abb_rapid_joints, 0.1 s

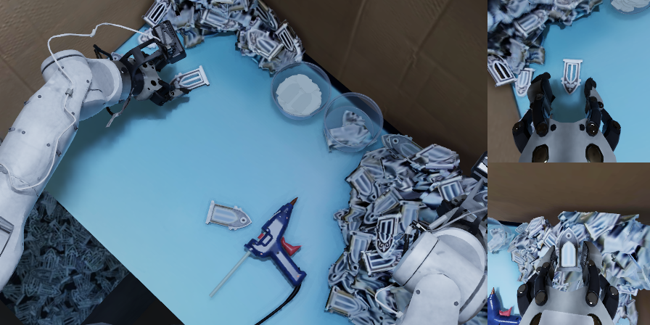R joints -70 -82 82 -106 -100 23 74, 520 -299 165, 68 -30 -67, -30 -95 12, 48. L joints 48 -68 -72 -47 81 -40 -20, 608 286 44, 61 -40 -69, -64 -76 -13, 61. Camera 202 -20 1022, 28 11 -95, 37 -93 0
T_ROB_R: MoveAbsJ [-70.2,-81.8,82.1,-105.8,-100.5,22.5,73.5], vmax, fine, tool0;
T_ROB_R: g_MoveTo 48.3;
T_ROB_L: MoveAbsJ [48.2,-67.9,-72.4,-47.0,81.2,-40.3,-20.3], vmax, fine, tool0;
T_ROB_L: g_MoveTo 60.8;

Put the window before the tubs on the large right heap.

T_ROB_R: MoveAbsJ [-70.7,-81.9,82.9,-105.9,-100.0,22.4,72.5], vmax, fine, tool0;
T_ROB_R: g_MoveTo 5.3;
T_ROB_L: MoveAbsJ [46.6,-68.6,-71.2,-44.1,82.8,-40.3,-18.3], vmax, fine, tool0;
T_ROB_L: g_MoveTo 60.3;
